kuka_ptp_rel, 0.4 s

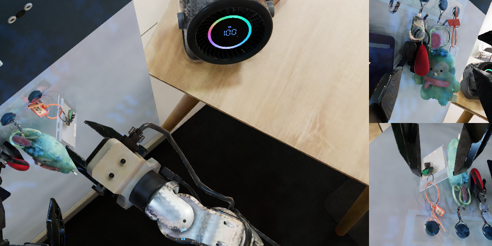R joints -60 -1 -12 -28 14 88 -16, 410 -105 272, 98 6 -20, -6 100 0, 37. L joints -46 9 7 21 -26 14 -44, 421 15 218, 62 -73 29, -79 -57 24, 80. Camera 243 -118 974, 11 -13 -99, -75 -66 0

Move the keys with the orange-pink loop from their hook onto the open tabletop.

R: PTP_REL {A1 -0.11, A2 -0.40, A3 -0.09, A4 0.98, A5 0.07, A6 -0.59, A7 0.38}
R: GRIP(35.6)
